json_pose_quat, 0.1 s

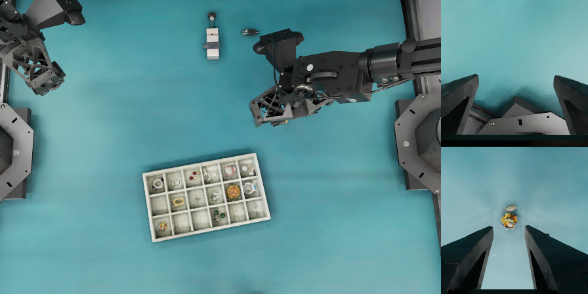R 64 -147 30, -1 -2 -100, 27 -96 2, 25. L 139 314 109, -1 1 -100, -81 -59 0, 63. Camera -152 -8 794, 20 0 -98, -2 -100 0
{"right": {"position": [0.064, -0.147, 0.030], "rotation": [0.010, 0.991, 0.136, -0.007], "gripper": 0.025}, "left": {"position": [0.139, 0.314, 0.109], "rotation": [0.002, -0.890, 0.455, 0.006], "gripper": 0.063}}

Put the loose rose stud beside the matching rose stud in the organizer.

{"right": {"position": [0.066, -0.147, 0.023], "rotation": [0.009, 0.991, 0.135, -0.007], "gripper": 0.026}}
